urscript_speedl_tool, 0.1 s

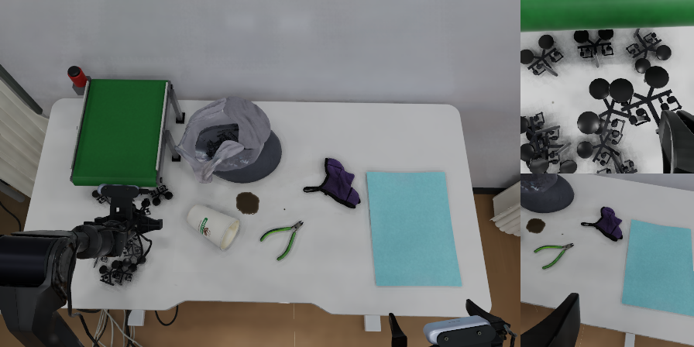R 281 761 48, -9 66 75, 98 -5 17, 125. L -294 987 286, 2 88 48, 100 0 -4, 4. Camera 1116, -1 93 37, 100 1 0

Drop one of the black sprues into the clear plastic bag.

speedl(in_tool([0.000, 0.000, 0.000, 0.00, 0.00, 0.00]), a=5) # right
rq_move(0) # right
speedl(in_tool([0.069, 0.046, -0.136, -0.07, 0.06, 0.14]), a=5) # left
rq_move(255) # left
